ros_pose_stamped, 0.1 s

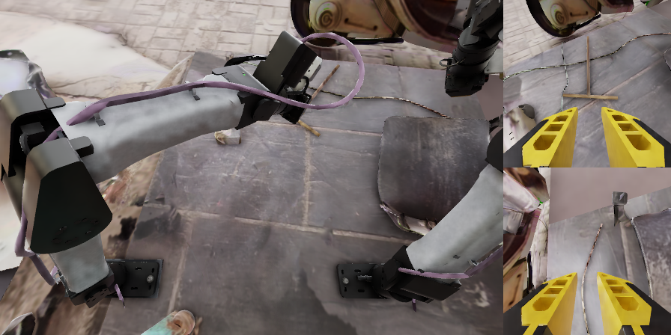R 457 -538 149, 16 -61 -78, -94 16 -32, 26. L 408 -111 147, 60 -45 -67, -60 -80 0, 31. Camera 54 -10 548, 39 1 -92, 1 -100 0
right_pose: {position: {x: 0.4570, y: -0.5382, z: 0.1492}, orientation: {x: 0.571, y: -0.751, z: 0.307, w: 0.127}}
right_gripper: {position: 0.0256}
left_pose: {position: {x: 0.4083, y: -0.1112, z: 0.1466}, orientation: {x: 0.865, y: -0.292, z: 0.389, w: 0.128}}
left_gripper: {position: 0.0309}

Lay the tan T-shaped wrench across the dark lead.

right_pose: {position: {x: 0.4570, y: -0.5382, z: 0.1518}, orientation: {x: 0.570, y: -0.751, z: 0.310, w: 0.125}}
right_gripper: {position: 0.0264}
left_gripper: {position: 0.0322}
